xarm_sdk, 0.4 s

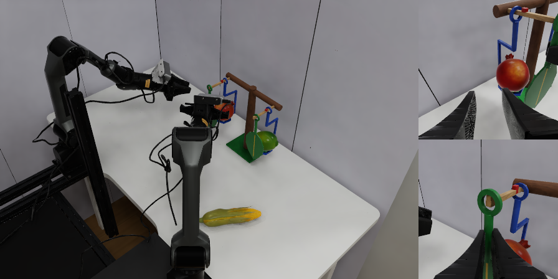R 426 87 226, 83 56 0, 56 -83 0, 8. L 423 205 215, 81 -50 -29, -53 -85 -1, 30. Camera -341 -748 1080, 50 54 -68, 74 -68 0
right.set_servo_cartesian([426.2, 87.1, 226.3, 166.2, -89.7, 48.0])
right.set_gripper_position(70)
left.set_servo_cartesian([423.1, 205.1, 215.4, -178.8, -73.1, -33.0])
left.set_gripper_position(254)

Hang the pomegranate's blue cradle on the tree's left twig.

right.set_servo_cartesian([429.2, 87.1, 227.4, 249.0, -89.7, -35.0])
right.set_gripper_position(0)
left.set_servo_cartesian([423.1, 205.2, 215.2, -178.8, -73.1, -33.0])
left.set_gripper_position(257)
